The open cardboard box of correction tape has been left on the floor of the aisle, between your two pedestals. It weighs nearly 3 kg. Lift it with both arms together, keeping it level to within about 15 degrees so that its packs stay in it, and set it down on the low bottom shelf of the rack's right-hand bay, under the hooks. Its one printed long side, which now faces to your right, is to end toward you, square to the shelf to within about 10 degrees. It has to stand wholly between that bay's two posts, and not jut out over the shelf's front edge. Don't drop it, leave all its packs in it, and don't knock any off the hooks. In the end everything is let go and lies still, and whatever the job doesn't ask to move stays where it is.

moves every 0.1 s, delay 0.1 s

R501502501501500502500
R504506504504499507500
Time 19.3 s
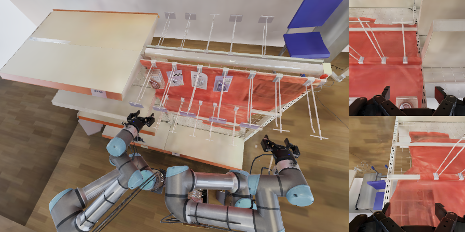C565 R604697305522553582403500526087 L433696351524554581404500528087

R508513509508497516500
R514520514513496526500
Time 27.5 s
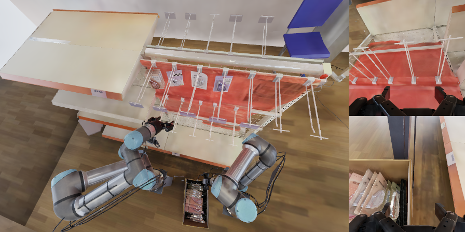C565 R513902255446583509512498599087 L468713338539574554412511547087

L584553416472516510500
L580558395469516515500
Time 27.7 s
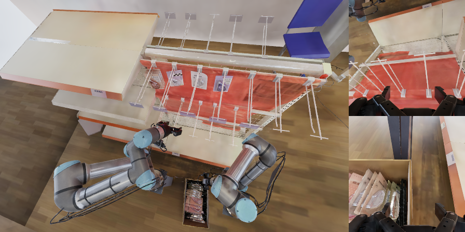C565 R513902255446583509512498599087 L479719329540581542415515551087

L561547412476512513500
L556551392474512519500
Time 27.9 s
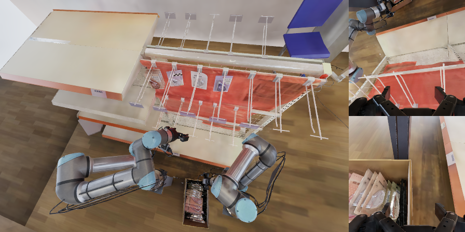C565 R513902255446583509512498599087 L486724321538587533417516554087

L544553377474511524500
L531542399480509521500
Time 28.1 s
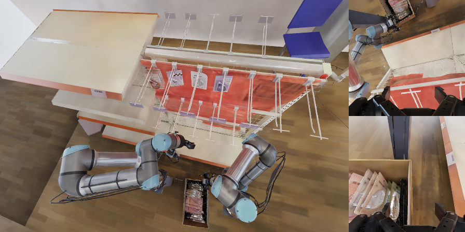C565 R513902255445583509512498599087 L493730308533592521419516557087

L521543386481508526500
L507542379484507529500
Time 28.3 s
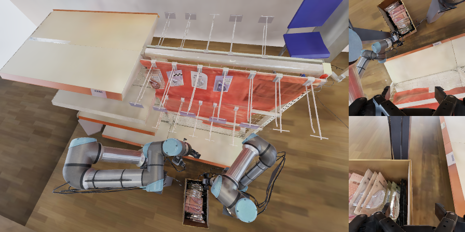C565 R513902255445583509512498599087 L498736294525596510420514559087

L501532404488506524500
L490532398490505527500
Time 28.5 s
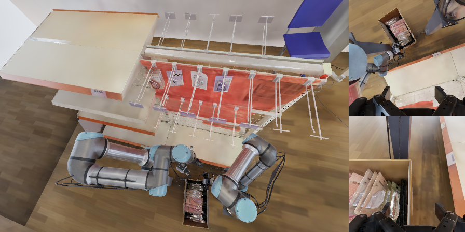C565 R513902255445583509512498599087 L500741281514599503421509560087

L479529398494504529500
L470527397497503531500
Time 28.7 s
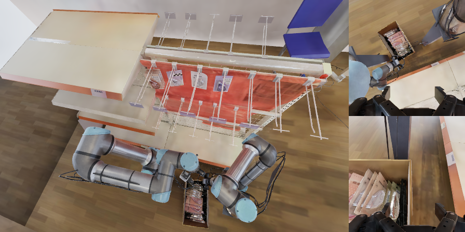C565 R513902255445583509512498599087 L498746266500600497422502562087

L463523402500503531500
L461519415503502528500
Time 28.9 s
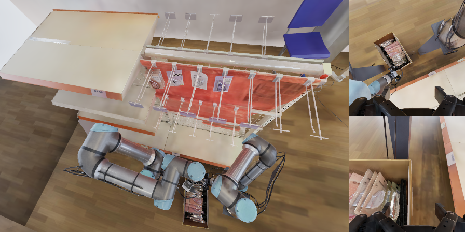C565 R513902255445583509512498599087 L496749256490599496423495563087

L463513432504502524500
L471509451504501517500
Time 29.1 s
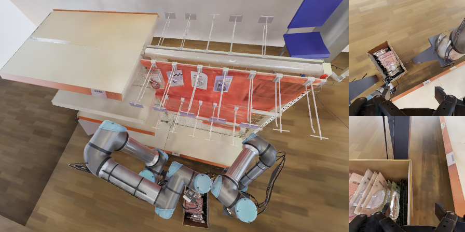C565 R513902255446583509512498599087 L490752243475597498425482564087

L480505469503501511500
L489503483502500506500
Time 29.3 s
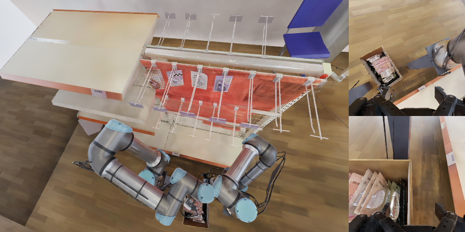C565 R513902255446583509512498599087 L487753239470595499427477564087

L494501491501500503500
L497500496
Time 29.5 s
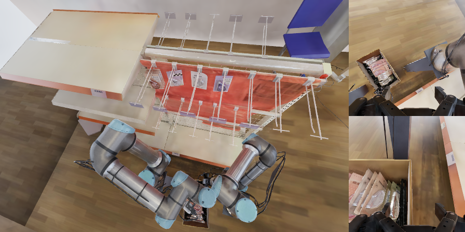C565 R513902255446583509512498599087 L485753236467594500428474564087

L499500498
hold
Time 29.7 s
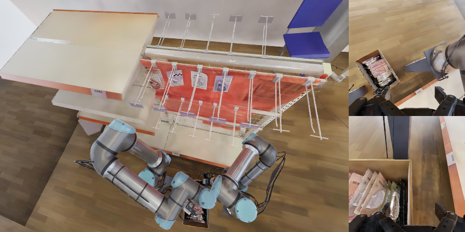C565 R513902255446583509512498599087 L485753236466594501428474564087

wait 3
L502501498
L508505493500502500500
L517511484499504499500
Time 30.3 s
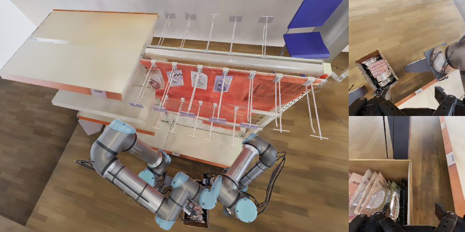C565 R513902255446583509512498599087 L485753235466594501428473564087

L528519472499507498500
L538529460499510497500
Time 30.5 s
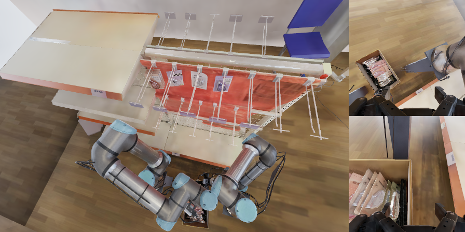C565 R513902255446583509512498599087 L487755233466594501429474565087

L547540448498512496500
L554552436498515495500
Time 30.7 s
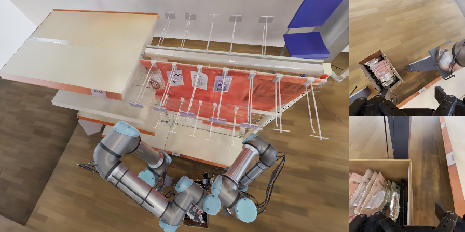C565 R513902255446583509512498599087 L492758228468595502431475568087

L557565425497517495500
L558578415497519494500
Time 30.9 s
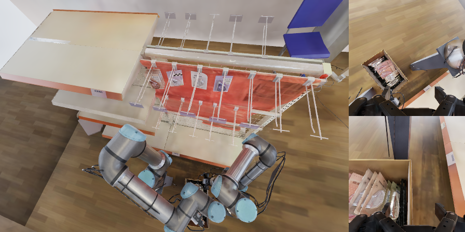C565 R513902255446583509512498599087 L499765220470595503435477573087

L544564432498515496500
L541575427498516495500
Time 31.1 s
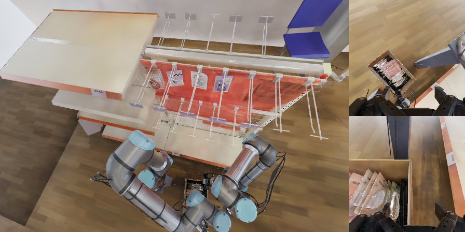C565 R513902255446583509512498599087 L504771212471596504439479577087

L537587422497518495500
L534606413497520494500
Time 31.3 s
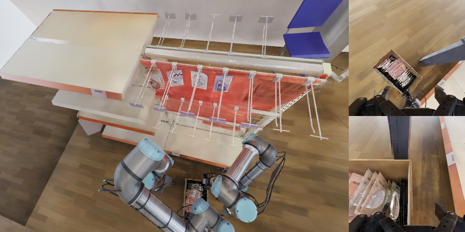C565 R513902255446583509512498599087 L509780204473596505444481581087

L525587430497517495500
L519600427497518495500
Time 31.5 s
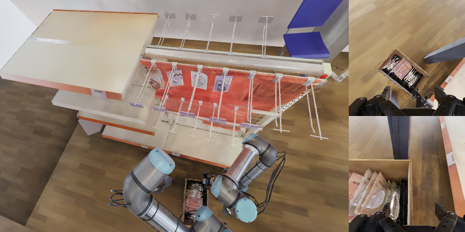C565 R513902255446583509512498599087 L514795191477597506452484586087

L511611427497519495500
L506590443497515496500
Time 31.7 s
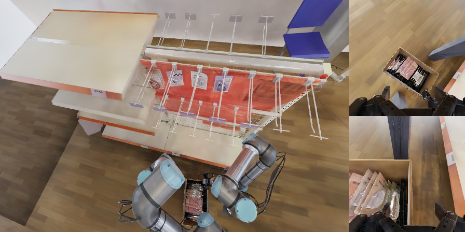C565 R513902255446583509512498599087 L516806183479598506458485589087

L500605440497517495500
L492616442497519495500
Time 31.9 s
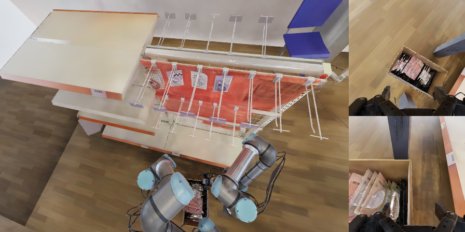C565 R513902255446583509512498599087 L517815176481598506462487592087

L492594455497516496500
L484607456497517495500
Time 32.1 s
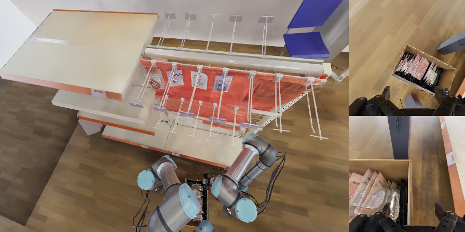C565 R513902255446583509512498599087 L516831168484598506471489595087

L477615460497518495500
L469627464496520495500
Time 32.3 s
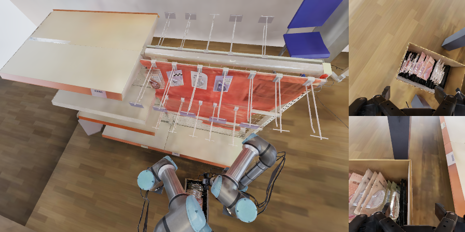C565 R513902255446583509512498599087 L514843163486599506477491597087

L473601474497516496500
L469602481497516496500
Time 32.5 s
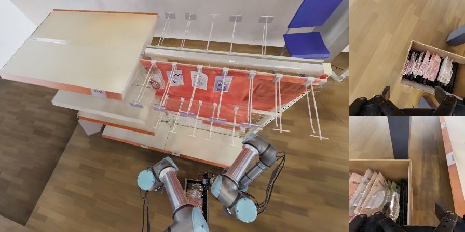C565 R513902255446583509512498599087 L510859158488599505485493599087

L466600488497516496500
L462602494497516495500
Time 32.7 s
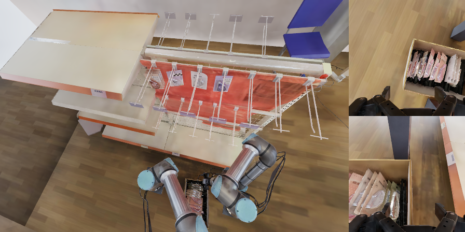C565 R513902255446583509512498599087 L508867157490599505489494599087

L460600500497516496500
L461591505497515496500
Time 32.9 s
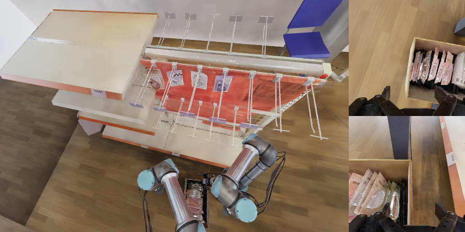C565 R513902255446583509512498599087 L502882155492600504498496600087

L465578509497513497500
L471562510498511497500
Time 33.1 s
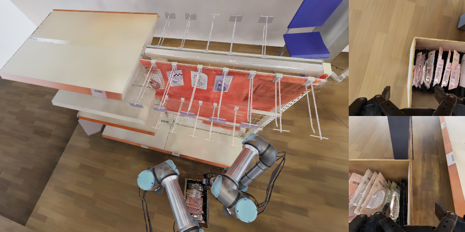C565 R513902255446583509512498599087 L497893156494600503504497600087

L479545509498508498500
L487528507499505498500
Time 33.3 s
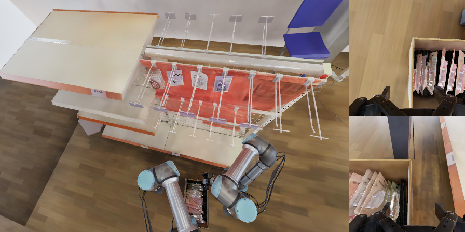C565 R513902255446583509512498599087 L494900157495600503508498600087

L493516504499503499500
L497508503
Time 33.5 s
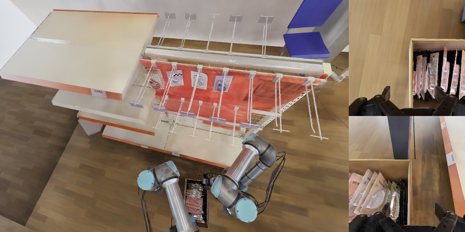C565 R513902255446583509512498599087 L492903158496600502510498600087

L499504502
L500502501
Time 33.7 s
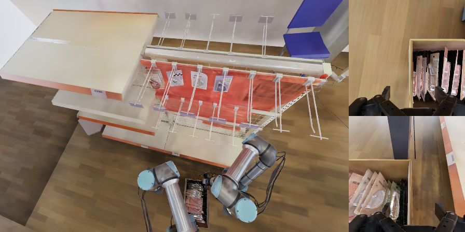C565 R513902255446583509512498599087 L492904158496600502510499599087

hold
hold
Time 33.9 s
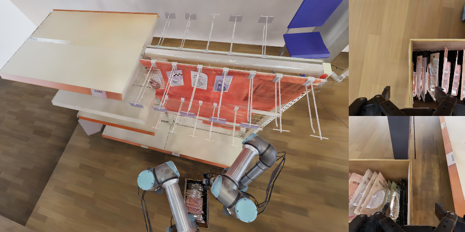C565 R513902255446583509512498599087 L492904158496600502510499599087

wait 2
R496504501 L501504500
R492508501 L501509500
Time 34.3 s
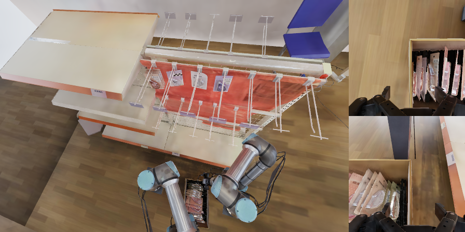C565 R513902255445583508512498599087 L492905158496600502511499599087

R489513502 L501513500
R488516503 L501516501
